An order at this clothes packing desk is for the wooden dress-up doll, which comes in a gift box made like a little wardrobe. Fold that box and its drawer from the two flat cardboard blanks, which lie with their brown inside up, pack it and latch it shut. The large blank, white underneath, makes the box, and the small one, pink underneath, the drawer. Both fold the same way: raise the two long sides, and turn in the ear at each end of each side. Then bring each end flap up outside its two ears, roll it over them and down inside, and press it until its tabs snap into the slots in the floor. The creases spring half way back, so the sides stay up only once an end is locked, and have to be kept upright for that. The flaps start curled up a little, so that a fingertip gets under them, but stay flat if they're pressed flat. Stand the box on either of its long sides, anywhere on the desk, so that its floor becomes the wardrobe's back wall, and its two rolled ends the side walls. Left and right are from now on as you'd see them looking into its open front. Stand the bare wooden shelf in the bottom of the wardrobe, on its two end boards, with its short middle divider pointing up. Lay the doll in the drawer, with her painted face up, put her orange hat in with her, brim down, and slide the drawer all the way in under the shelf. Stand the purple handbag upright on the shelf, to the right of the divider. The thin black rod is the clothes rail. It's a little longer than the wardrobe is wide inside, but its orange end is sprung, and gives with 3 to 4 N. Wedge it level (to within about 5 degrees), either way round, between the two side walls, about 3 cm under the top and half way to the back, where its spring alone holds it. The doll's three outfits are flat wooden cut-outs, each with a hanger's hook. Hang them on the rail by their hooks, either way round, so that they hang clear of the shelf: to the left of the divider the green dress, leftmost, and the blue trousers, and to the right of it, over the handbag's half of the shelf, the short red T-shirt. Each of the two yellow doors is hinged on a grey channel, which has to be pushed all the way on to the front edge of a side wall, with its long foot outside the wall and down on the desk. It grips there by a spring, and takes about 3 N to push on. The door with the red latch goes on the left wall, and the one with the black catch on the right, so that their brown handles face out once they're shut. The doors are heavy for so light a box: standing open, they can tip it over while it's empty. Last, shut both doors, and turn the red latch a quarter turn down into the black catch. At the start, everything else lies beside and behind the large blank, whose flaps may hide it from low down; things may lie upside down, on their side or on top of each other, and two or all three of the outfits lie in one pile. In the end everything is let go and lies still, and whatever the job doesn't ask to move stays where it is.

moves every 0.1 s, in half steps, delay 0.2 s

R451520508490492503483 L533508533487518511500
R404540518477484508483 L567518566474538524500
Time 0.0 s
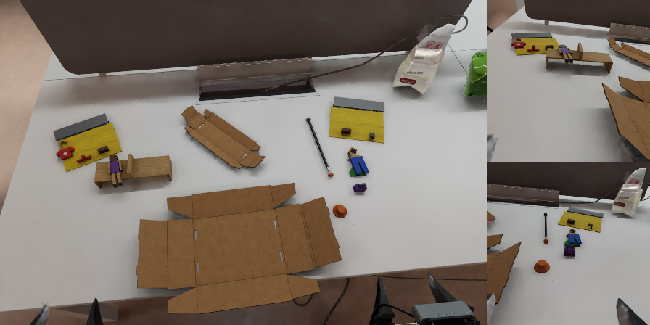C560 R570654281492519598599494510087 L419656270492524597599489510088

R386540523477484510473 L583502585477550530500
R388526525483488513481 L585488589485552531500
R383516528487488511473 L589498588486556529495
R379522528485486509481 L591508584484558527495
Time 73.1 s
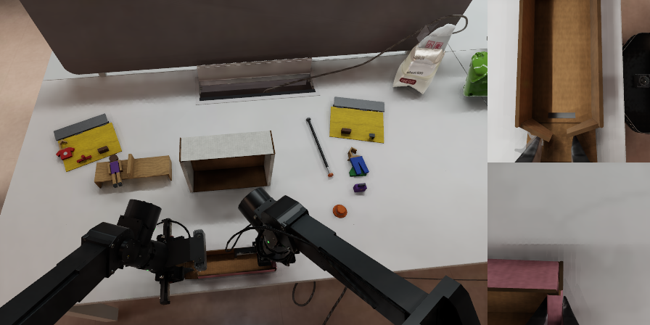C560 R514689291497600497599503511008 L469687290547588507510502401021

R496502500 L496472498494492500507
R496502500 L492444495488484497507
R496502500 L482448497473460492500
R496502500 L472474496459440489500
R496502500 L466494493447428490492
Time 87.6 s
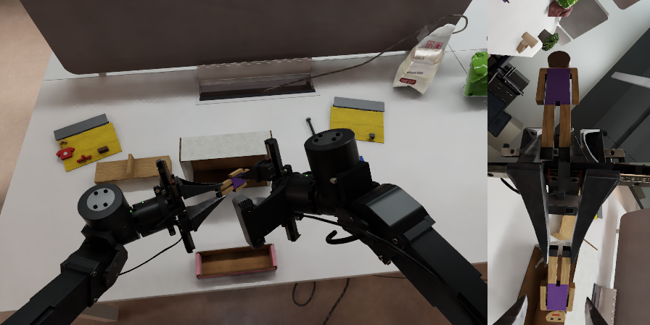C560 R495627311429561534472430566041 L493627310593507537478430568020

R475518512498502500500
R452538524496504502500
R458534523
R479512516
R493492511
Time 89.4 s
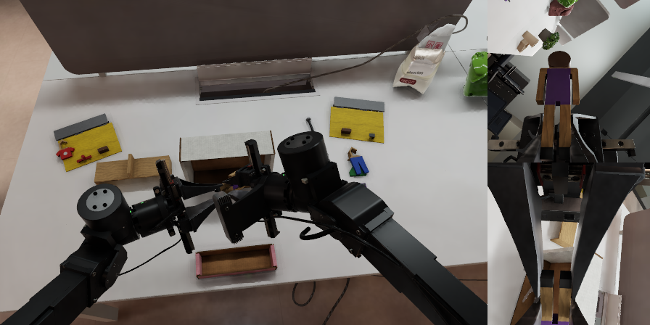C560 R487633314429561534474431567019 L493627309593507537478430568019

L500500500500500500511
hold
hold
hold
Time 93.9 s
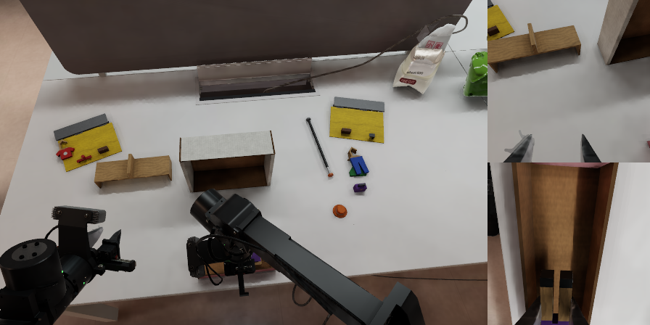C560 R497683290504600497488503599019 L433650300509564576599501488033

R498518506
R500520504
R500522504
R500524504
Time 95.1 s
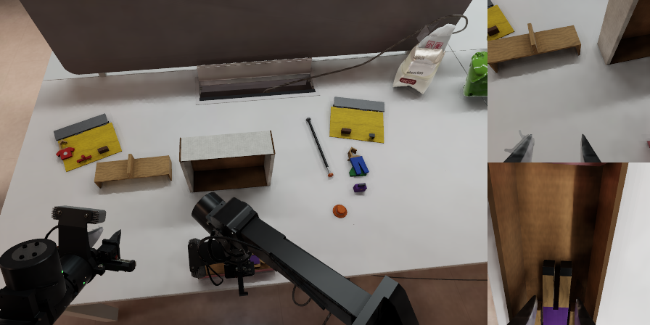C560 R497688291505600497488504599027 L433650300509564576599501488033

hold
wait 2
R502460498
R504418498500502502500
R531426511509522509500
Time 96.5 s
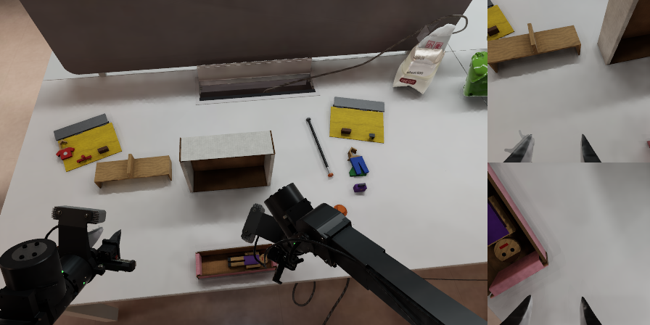C560 R523680300490598519547488587035 L433650300509564576599501488033

R586494553533568535500
R588492555535568535505
R592492556537568537500
R594490554539566539505
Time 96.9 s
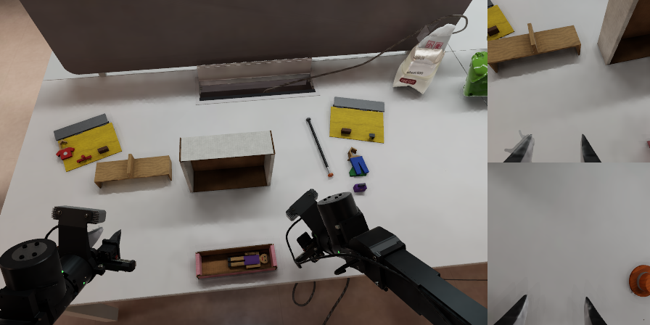C560 R540682307486590541582487556041 L433650300509564576599501488033

R594488554539564539500
R555484541528540526500
R516482525517516513500
R495488512508504505500
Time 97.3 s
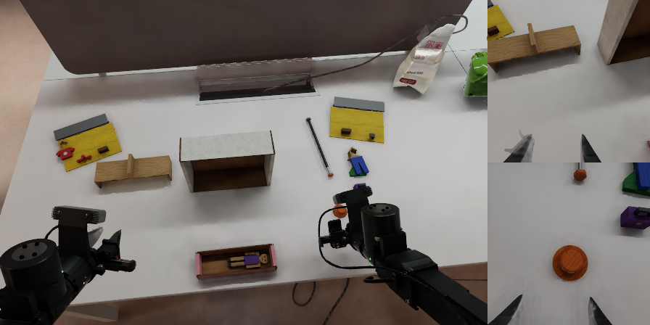C560 R558683316491578562599498517046 L433650300509564576599501488033

R496494506
R498496504
R498496504
R498496504
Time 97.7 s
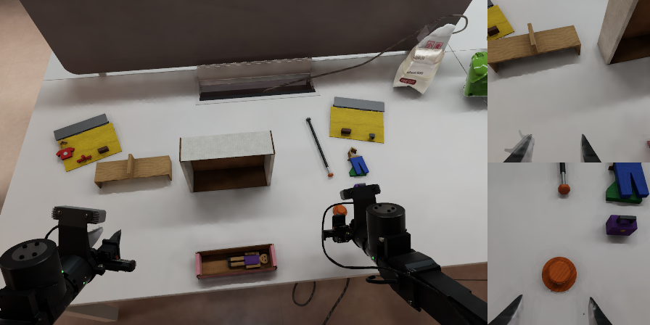C560 R558681318491575566599501513046 L433650300509564576599501488033

R500496502
hold
hold
R499514512 L492522546514494501500
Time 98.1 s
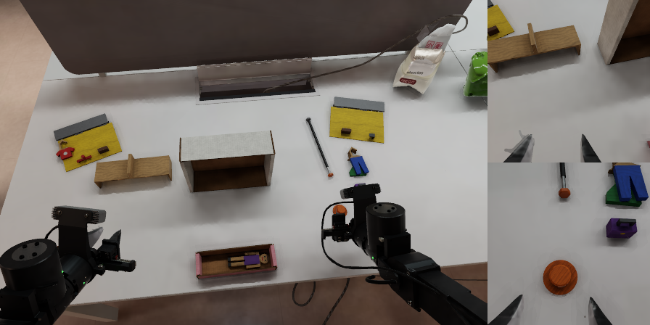C560 R558681318491574567599501513046 L433650300509564576599501488033

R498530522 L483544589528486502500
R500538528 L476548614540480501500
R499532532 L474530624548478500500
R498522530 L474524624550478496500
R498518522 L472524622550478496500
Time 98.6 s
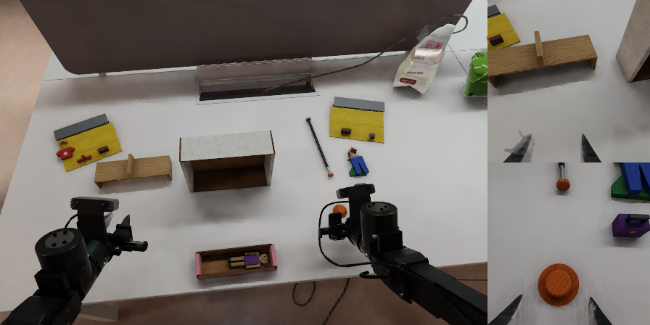C560 R558687321491575566599501512046 L431662315502555584600504495033

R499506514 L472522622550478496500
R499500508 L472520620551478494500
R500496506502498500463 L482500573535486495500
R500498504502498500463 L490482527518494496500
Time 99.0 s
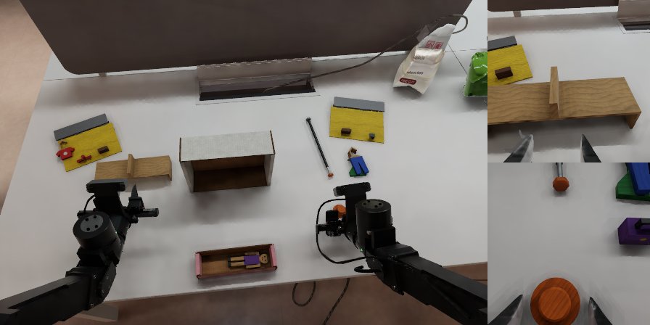C560 R558691324491574566599501512046 L426673339491532594600503509033

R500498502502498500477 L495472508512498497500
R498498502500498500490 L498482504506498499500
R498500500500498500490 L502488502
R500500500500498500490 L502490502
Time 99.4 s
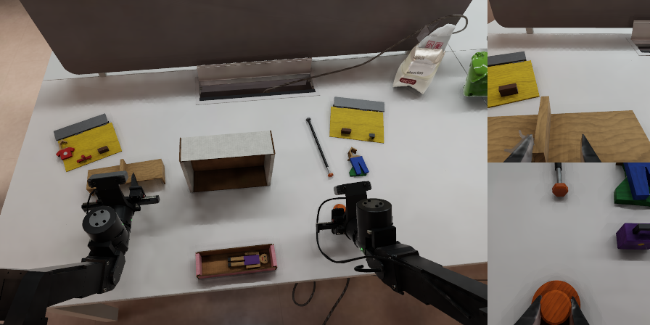C560 R558690325491574567599501511020 L423673345486523596599501515033

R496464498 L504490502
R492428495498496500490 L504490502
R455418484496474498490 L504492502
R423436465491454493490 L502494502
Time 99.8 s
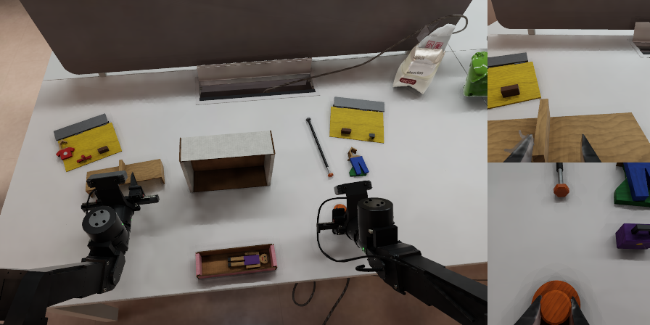C560 R558690325491574567599501512020 L423673345485522596599501515034

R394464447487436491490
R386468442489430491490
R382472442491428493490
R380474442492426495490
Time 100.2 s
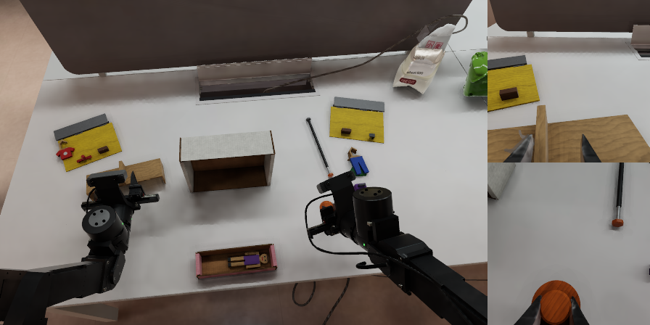C560 R543675319474577559591500541020 L424672345486522597599500515034

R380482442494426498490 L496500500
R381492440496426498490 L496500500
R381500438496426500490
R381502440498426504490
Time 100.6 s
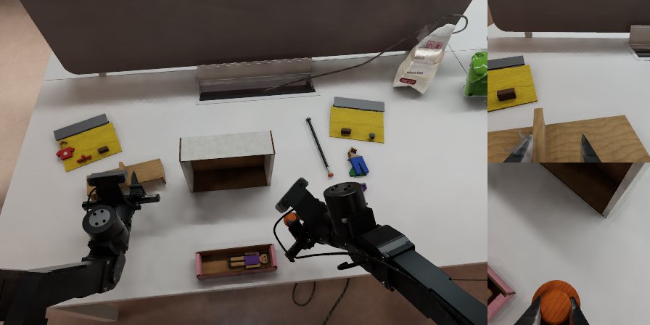C560 R522670310455579542568500574020 L424671345486521597599500514034

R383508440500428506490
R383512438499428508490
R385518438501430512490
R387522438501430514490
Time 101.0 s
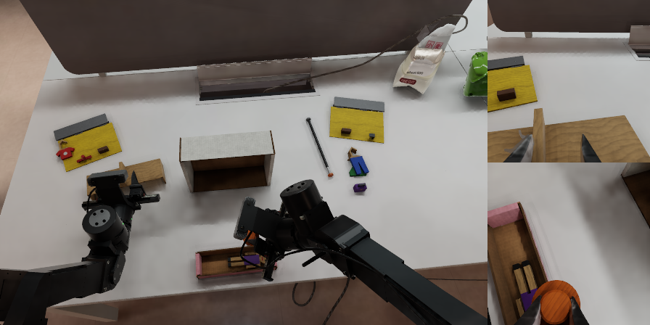C560 R496671299439578513522502598020 L424671345486521597599500514034

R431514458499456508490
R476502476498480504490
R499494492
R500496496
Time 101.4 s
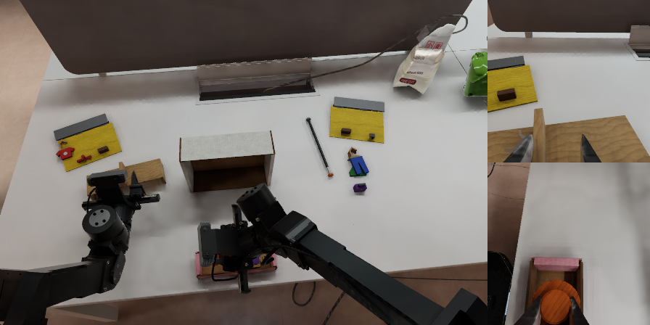C560 R479675289434574490487501599020 L424671345486521597599500514034

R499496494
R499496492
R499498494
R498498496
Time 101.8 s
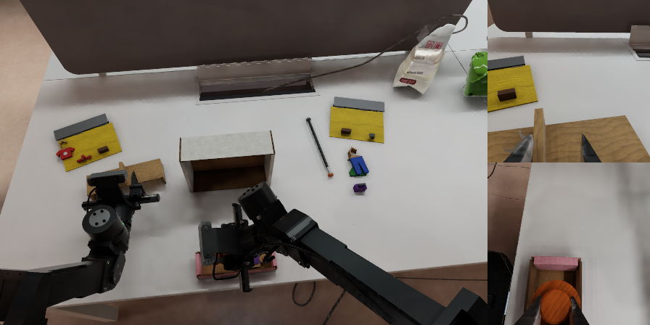C560 R480675290433574490487501599020 L424671345486521597599500514034

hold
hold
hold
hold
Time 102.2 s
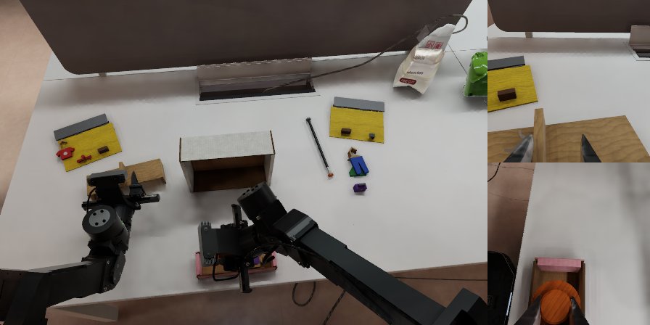C560 R479675289433574489486502599020 L424671345486521597599500514034

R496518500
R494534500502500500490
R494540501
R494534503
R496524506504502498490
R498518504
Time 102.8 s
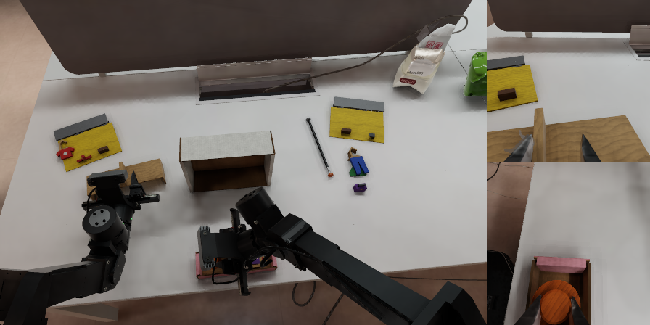C560 R478680289433573488485502599020 L424671345486521597599500514034

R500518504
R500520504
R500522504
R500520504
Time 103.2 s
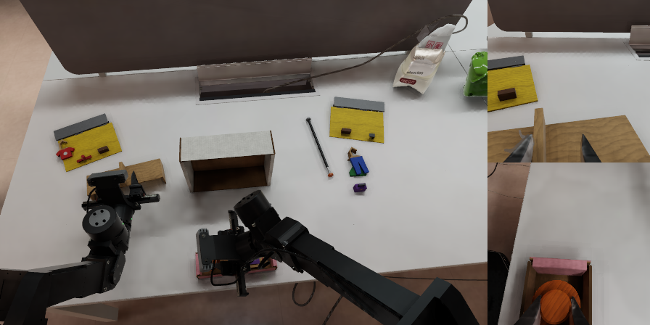C560 R478682289433573489485501599020 L424671345486521597599500514034

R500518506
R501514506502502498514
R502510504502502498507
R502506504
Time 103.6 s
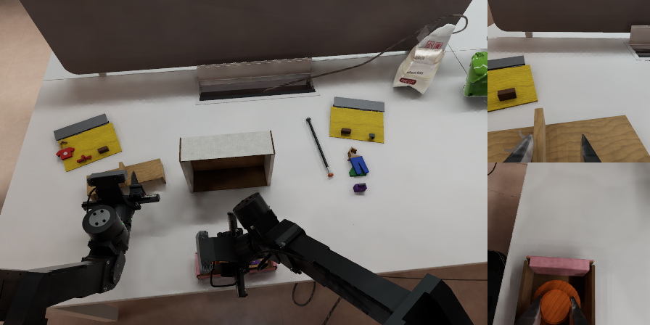C560 R477685289433574489484501599021 L424671345486521597599500514034

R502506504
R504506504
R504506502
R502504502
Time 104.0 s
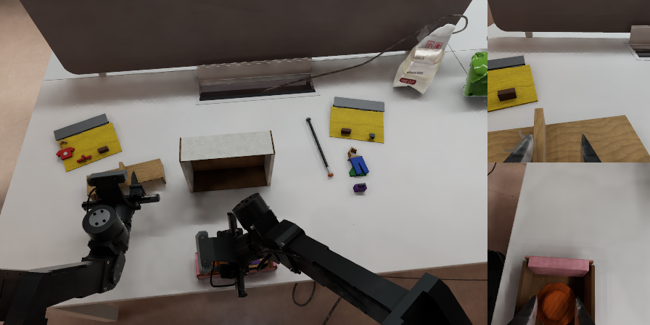C560 R477685289433574489484501599027 L424671345486521597599500514034

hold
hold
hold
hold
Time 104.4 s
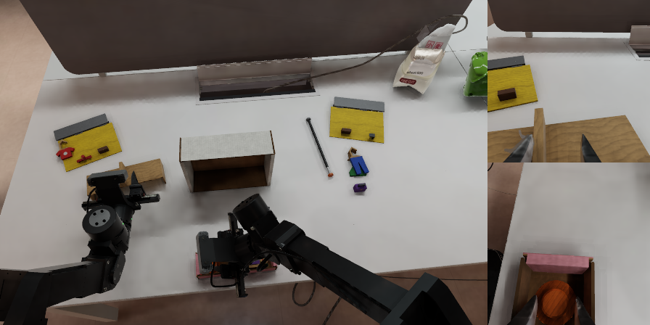C560 R477686289434574490485500599027 L424671345486521597599500514034

R510458501 L495474488500492500500
R518418501 L490448475500482500500
R555408513502522498500 L489486469502476498500
R587426521502542498500 L491546469498474498500
R612454527498558496500 L492556477496482500500
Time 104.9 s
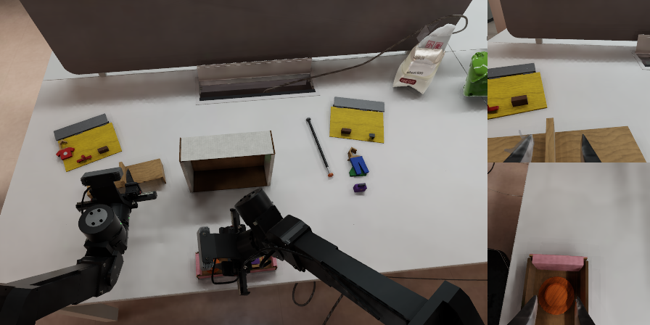C560 R480678290434574492487500599027 L422665343479520596598500521034

R617460536500566498500 L497520492500492500500
R619456538504570500500 L498496500
R619456538504572502500
R621456538505574506500
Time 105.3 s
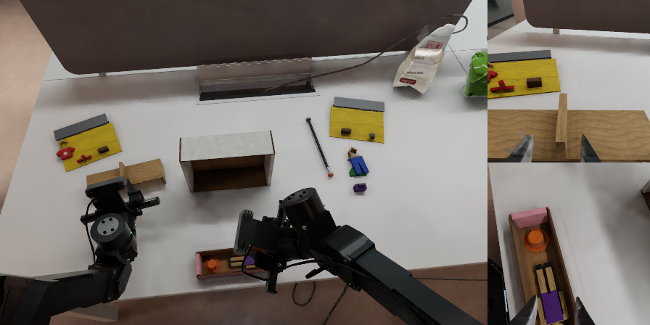C560 R501668295437576516523499597027 L421671339470521593595501530034

R623458538505574508500
R623456536507572513500
R623456536509572513500
R623456536511574515500
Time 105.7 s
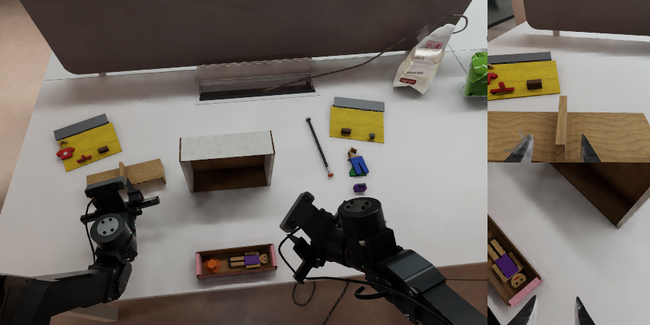C560 R524660302449573546565497576027 L421671339470521593595500530034

R626456535513574517500
R578472523509546513500
R531486511503520506500
R504496504
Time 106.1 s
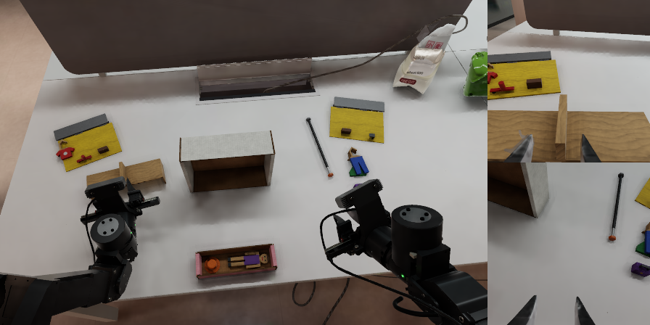C560 R546652309470566569591500541026 L421671339470521593595500530034

R504498502
R504498502
R504498502
R502498502
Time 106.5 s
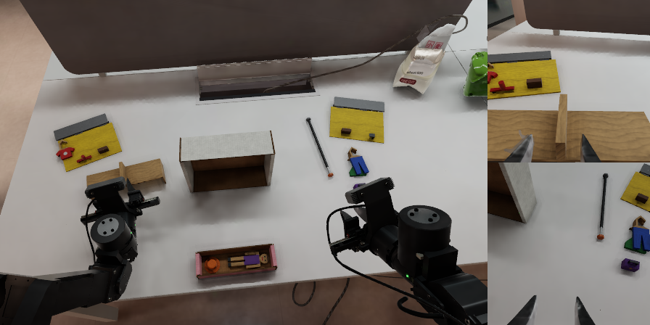C560 R548651309472565570593501537026 L421671339470521593595500530034

hold
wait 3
L497508516
L491516533
L488522543
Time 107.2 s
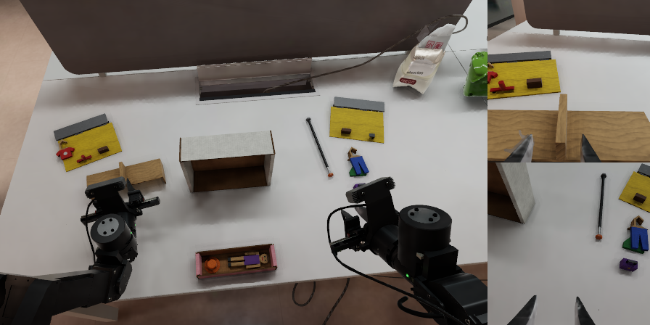C560 R548651310472565571593501536026 L421671339470521593595500530034

L486522543
L493520534
L496516526
L499510514
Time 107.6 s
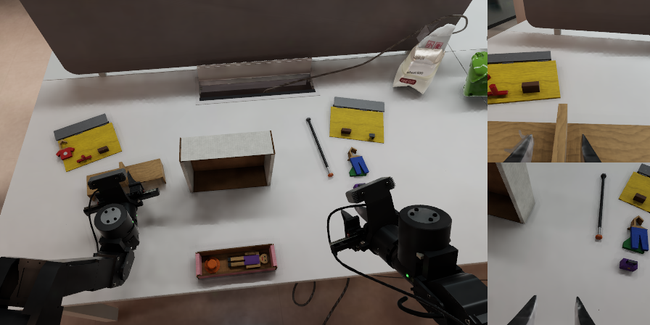C560 R548651310472565571593501536026 L418675347469520593595500532034

L500504506
L502502504498502500466
L502502504498502500466
L502502502498502500480
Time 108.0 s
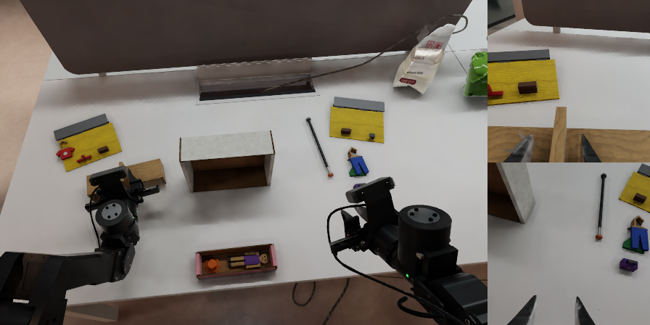C560 R548651310472565571593501536026 L418677349469520593595500532027

L500502500498502502493
L500502500498502500493
L502502500500502500493
L502466496
L505430492
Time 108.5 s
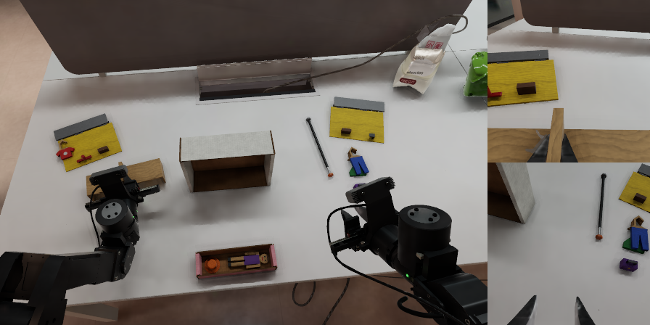C560 R548651310472565571593501536026 L418676349470521593595500531008

L516424457502502500493
L528438424504502500492
L546464401502504500493
L551462396504504498492
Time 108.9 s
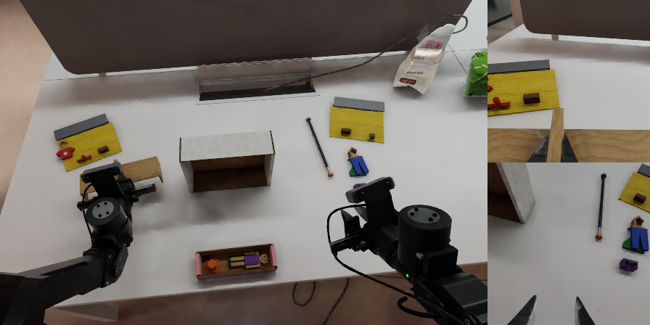C560 R548651310472565571593501536026 L420668343472523593596501529008

L558460400506504499492
L566462405508502497492
L581470416508502497492
L589474425506502497492
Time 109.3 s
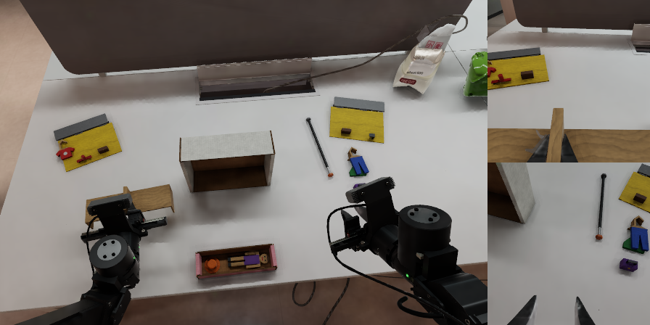C560 R548651310472565571593501536026 L432664323477525594597502524008

L601480448506504499492
L607490467504504498492
L611502495502502498492
L611510515502502498492
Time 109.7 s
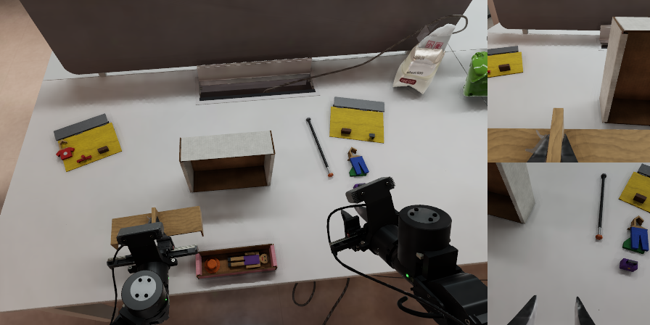C560 R548651310472565571593501536026 L452660311483523596598501518008

L605516537504502498492
L600518548504502498492
L595518562
L593518568502502498492
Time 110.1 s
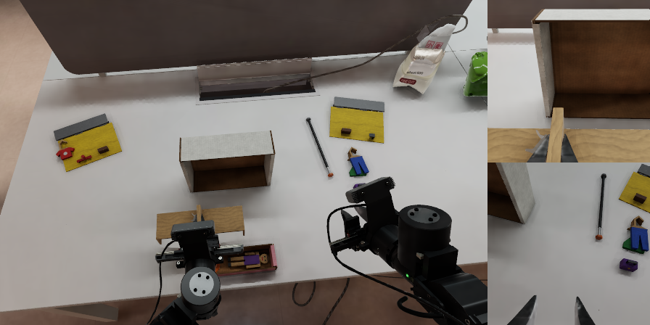C560 R548651310472565571593501536026 L475664315487522597599501513008

L553512543
L515502513
L500494502
L500492500
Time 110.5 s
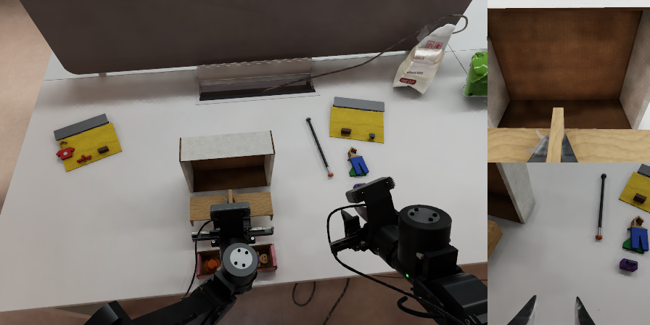C560 R548651310472565571593501536026 L489668325489522597599501511008

L500492500
L498492500
L498492500
L500492500
L500494500
L500496500
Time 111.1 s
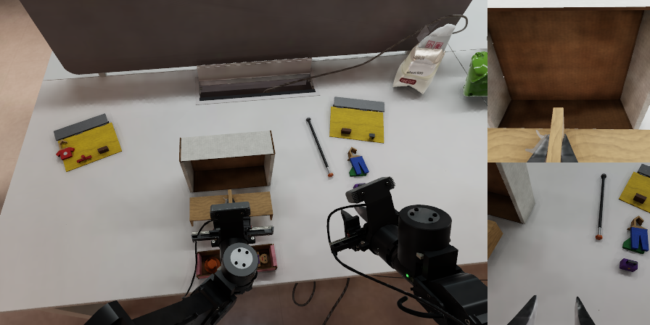C560 R548651310472565571593501536026 L489668325489522597599501511008

hold
hold
hold
L499514516500504500492
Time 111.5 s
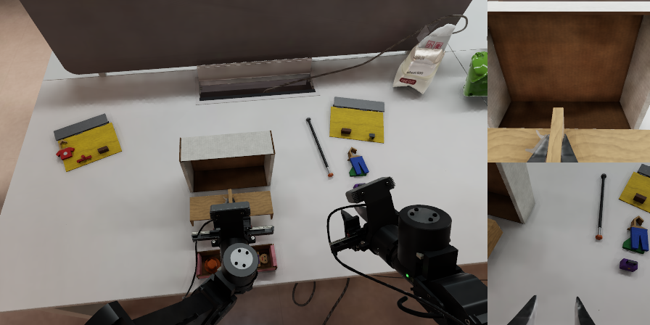C560 R548651310472565571593501536026 L489667325489521597599500512008

L496530530500510502492
L497544538500516502492
L495546540500516504492
L499526540500512502492
L501508538500508502492
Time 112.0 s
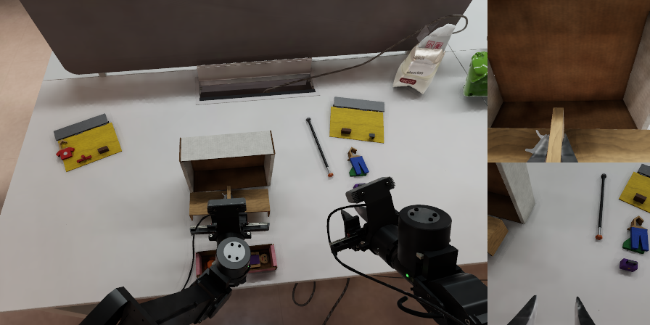C560 R548651310472565571593501536026 L488673330493521597600500507008

L496502526
L489510513
L493514517496500504492
L496512526498498504492
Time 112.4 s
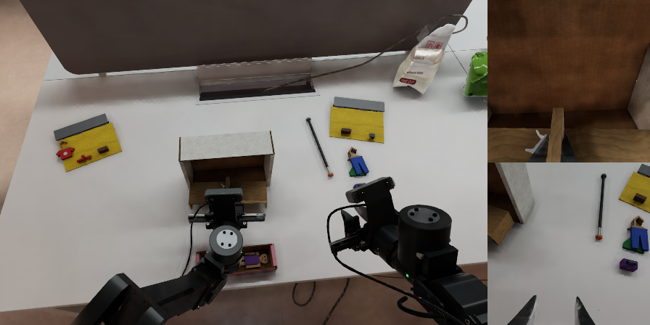C560 R548651310472565571593501536026 L487673337497520598600499503008

L499510538498494504492
L501510542498492504492
L498512530496494504492
L496514524496498504492
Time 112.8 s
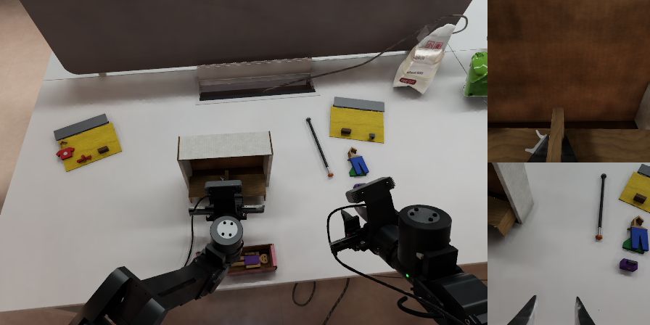C560 R548651310472565571593501536026 L486674342494520598600499506008

L496512524
L498510522496500502492
L501510518
L501510516498500502492
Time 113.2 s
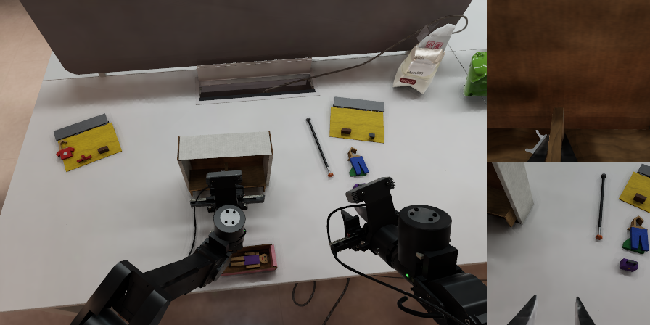C560 R548651310472565571593501536026 L486674347491520598600500509008

L501510516
L501510516
L501508512
L500514506
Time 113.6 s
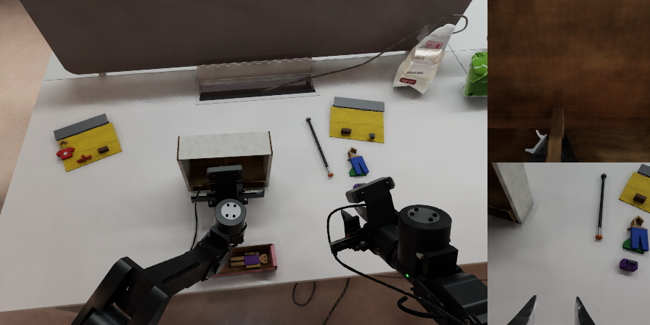C560 R548651310472565571593501536026 L486674350490520597599500510008

L500518502
L500516500496502502518
L502508500498502502518
L502506502498502502514
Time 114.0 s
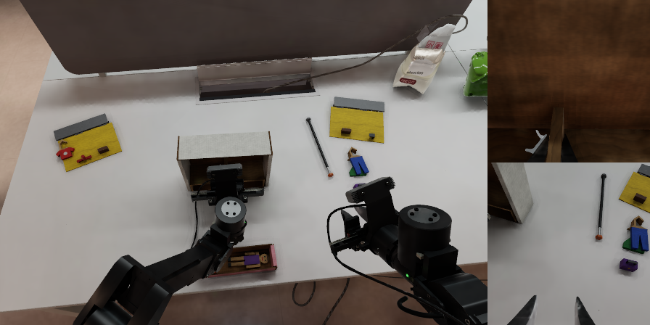C560 R548651310472565571593501536026 L485675351490521597599500510009

L502506502
L502508500
L500510500
L500508500
